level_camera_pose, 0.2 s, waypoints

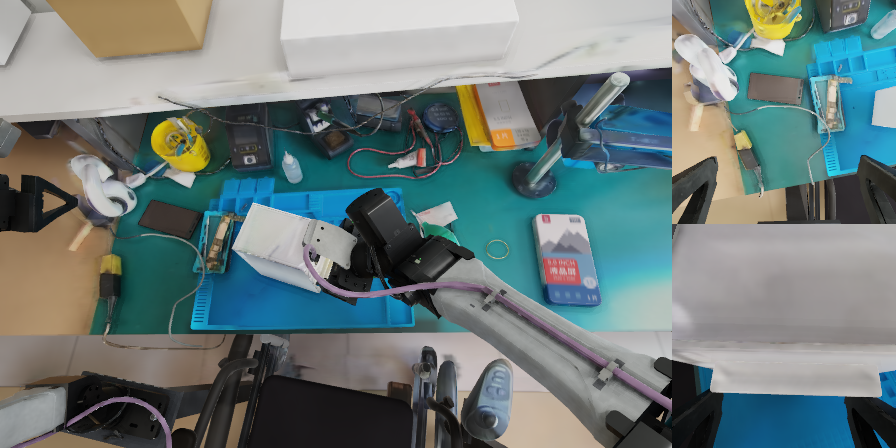R -66 583 174, -67 72 19, 28 1 96, 76. L -453 389 219, 10 89 44, 98 -3 -17, 90. Camera 698, -8 92 39, 100 9 0
R484646293433572519528501596076 L387597305510589544598497483090

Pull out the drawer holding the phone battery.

R483646294433572520530501595076
